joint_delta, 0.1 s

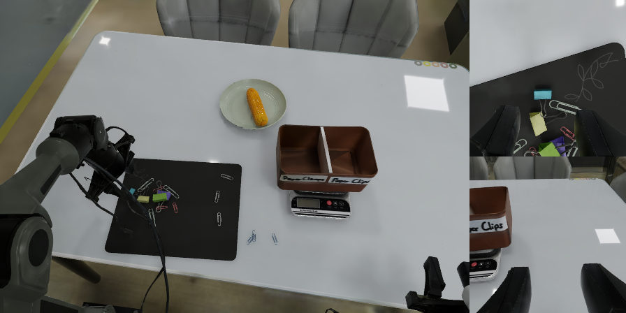R joints 2 11 -9 -16 21 16, 186 -292 182, 95 -1 -30, 1 -100 4, 36. L joints 9 93 -57 -3 53 -64, 296 350 78, 11 3 -99, 97 -24 10, 39. Camera 4 35 733, 52 9 -85, 18 -98 0

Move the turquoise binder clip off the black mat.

R485530507537469470501 L504557477492526457499
